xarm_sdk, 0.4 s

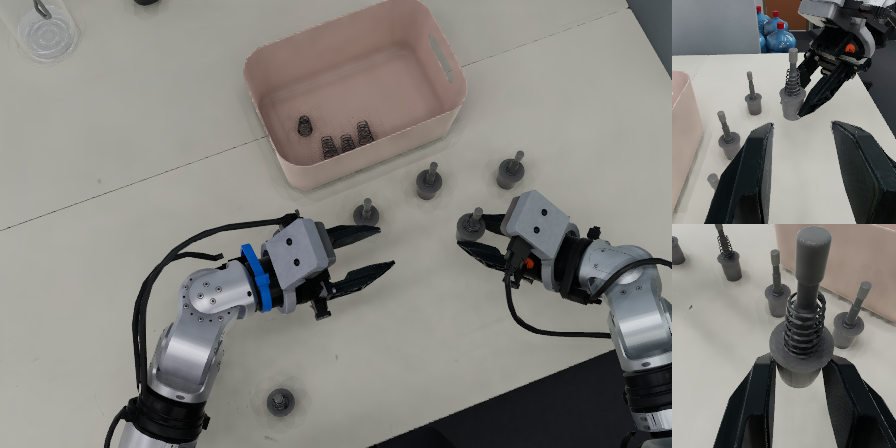R 282 -210 91, 63 61 -49, 69 -72 -2, 26. L 281 -95 160, 3 -98 -19, -100 -3 1, 33. Camera 73 17 954, 29 -10 -95, -32 -95 0
right.set_servo_cartesian([282.2, -209.9, 91.1, -177.8, -60.8, 41.7])
right.set_gripper_position(270)
left.set_servo_cartesian([281.1, -95.3, 160.0, 175.5, -79.2, -84.0])
left.set_gripper_position(343)

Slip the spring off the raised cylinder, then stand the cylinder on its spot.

right.set_servo_cartesian([280.8, -163.9, 112.0, -177.9, -61.7, 50.0])
right.set_gripper_position(128)
left.set_servo_cartesian([282.6, -122.0, 148.7, 174.9, -79.1, -82.7])
left.set_gripper_position(356)
